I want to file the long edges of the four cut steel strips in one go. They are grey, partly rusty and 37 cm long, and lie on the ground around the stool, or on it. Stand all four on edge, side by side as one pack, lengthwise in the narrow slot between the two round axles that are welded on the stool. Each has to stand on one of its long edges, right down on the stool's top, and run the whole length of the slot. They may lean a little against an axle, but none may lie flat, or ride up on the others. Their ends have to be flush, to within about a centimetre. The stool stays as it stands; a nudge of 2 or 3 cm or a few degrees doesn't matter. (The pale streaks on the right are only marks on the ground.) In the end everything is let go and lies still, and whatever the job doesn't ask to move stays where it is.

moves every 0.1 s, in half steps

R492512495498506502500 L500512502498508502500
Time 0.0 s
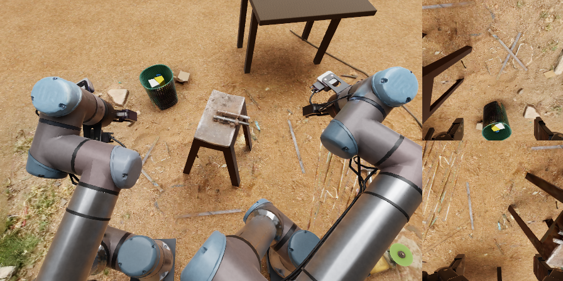C558 R588649369499588548400500498087 L425649364498588548400499498088

R485524493496510502500 L500522506498516504500
R461558481492524505494 L497556514493540510494
R440588471487538509494 L496586520491560515494
R417624459483554513487 L494620528486584521487
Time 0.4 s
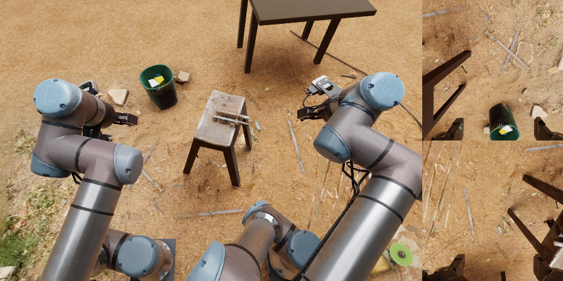C558 R585653368501589546400499504087 L425653365501589546400497508088

R400650450479566514487 L494644532484602527487
R388668443477572516484 L491662535482614529485
R382678439475576516487 L491672537482622531487
R379684436475580516485 L491676537482624531485
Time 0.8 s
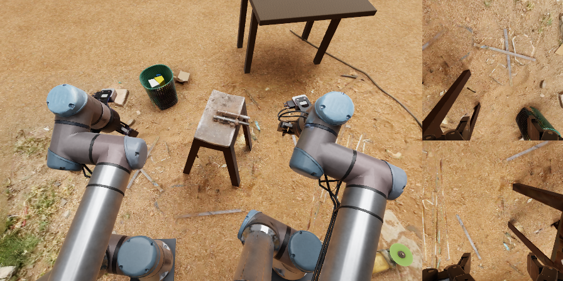C558 R571674361506593535407493535072 L424673370510593536417487555073

R377686436475580518488 L489678537482626531488
R377688434475582518485 L489680537482626531485
R375688434475582518488 L489680537480628531488
R375688434473582518485 L489682537480628531485
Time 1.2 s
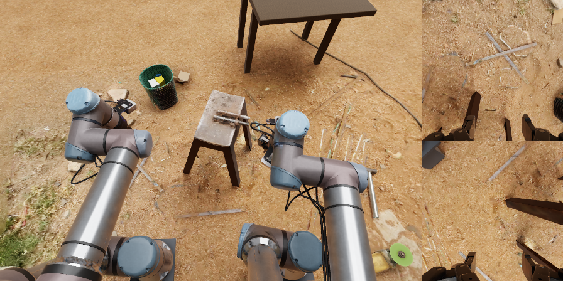C558 R556697354508597522424492565060 L423695374513597522458485590061

R375688432473580516487 L489682537480628531488
R373688432473580516484 L487682537480628531485
R373688432473580516487 L487680537479628533488
R377682434473578516485 L489676537480624531486
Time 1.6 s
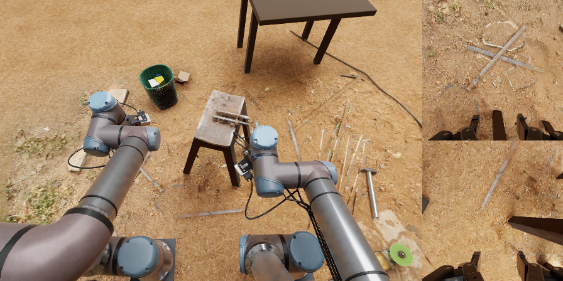C558 R541719346506599508451496587048 L422716379508599508511491599048

R379678434475578518488 L489672537480622531489
R392658441477568516488 L489652533482608527488
R406638449479560514491 L492634529484594523491
R427606460483546511493 L492602521488572519493
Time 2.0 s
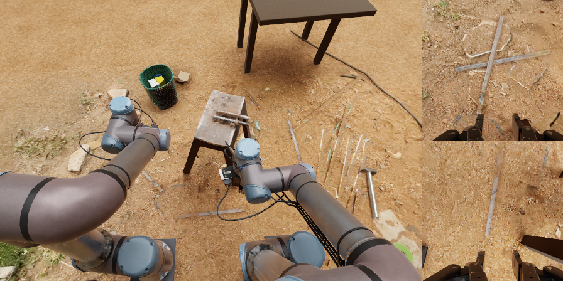C558 R528739339500600498478502598037 L421735383498600499555502584037

R446580470487534507495 L495578516491554513495
R465550479492522503500 L497550510493534510500
R479530486496512502500 L498530506496520506500
R488516493498506502500 L500516502498512504500
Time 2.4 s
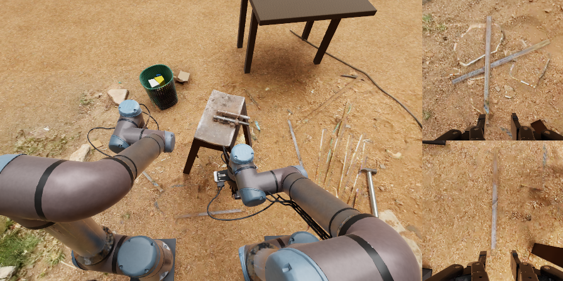C558 R523746337498600494489506599033 L420742385493600497568507573034

R494508496 L500508502500506502500
R496504498
hold
hold
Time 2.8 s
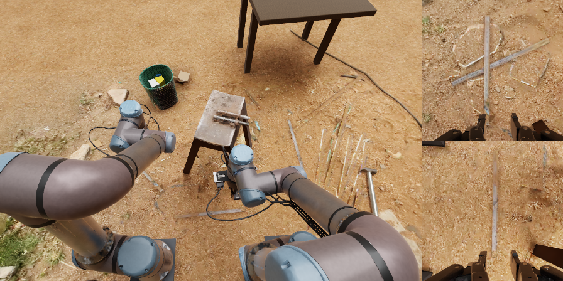C558 R523747336497600493490506599033 L420743385492600497570507571034

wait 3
R490512499 L492512503
R480526496 L483524507
R451564490 L458562519
R425598484 L435594531
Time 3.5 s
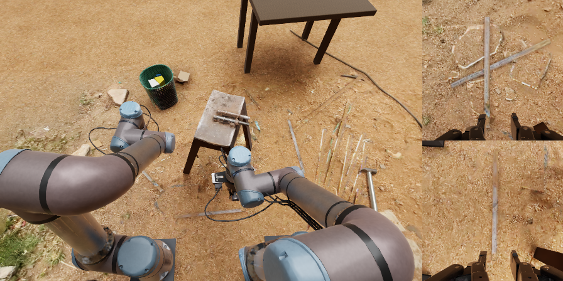C558 R520750336497600493490506599033 L418746386492600497570507571034

R397636478 L410632543
R376664474 L392660554
R364680471 L383674557
R358686471502500498500 L379682559
